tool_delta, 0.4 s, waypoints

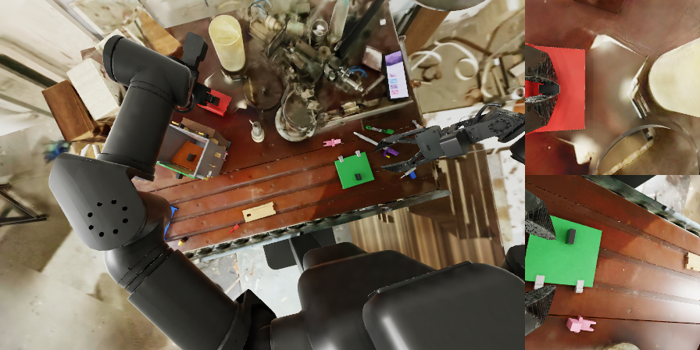R 392 594 57, -52 81 -26, -45 -1 89, 55. L -194 645 288, 11 96 26, 92 0 -40, 10. Camera 700, -1 100 0, 100 1 0

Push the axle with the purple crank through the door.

R417452457477511548499 L500499500500501500490
